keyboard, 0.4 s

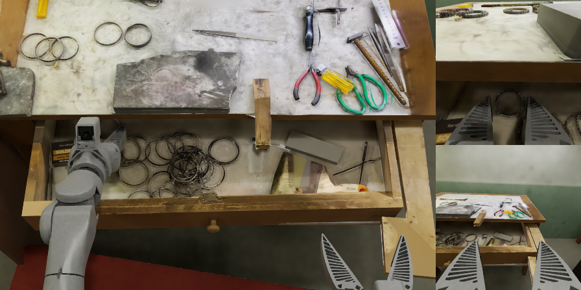R 242 939 279, 3 42 91, 100 -3 -2, 119. L -260 1180 618, -3 63 78, 100 1 3, 72. Camera 1060, 0 90 44, 100 0 0

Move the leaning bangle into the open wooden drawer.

L> a1 r52 s48 z2
